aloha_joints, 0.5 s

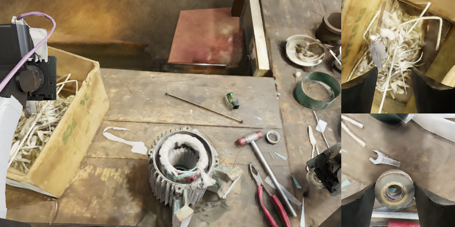R joints -36 95 61 -32 9 23, 274 -447 59, 23 -36 -91, -87 -49 -2, 55. L joints 8 94 97 -53 -11 7, 400 323 251, 60 27 -76, 16 -96 -21, 49. Camera 30 -11 839, 48 0 -88, 4 -100 2
[0.138, 1.648, 1.700, -0.929, -0.185, 0.119, 0.57, -0.630, 1.666, 1.064, -0.559, 0.156, 0.395, 0.64]

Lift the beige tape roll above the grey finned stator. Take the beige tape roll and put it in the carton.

[0.070, 1.575, 1.678, -0.893, -0.093, -0.016, 0.57, -0.471, 1.593, 1.214, -0.744, 0.099, 0.562, 0.16]
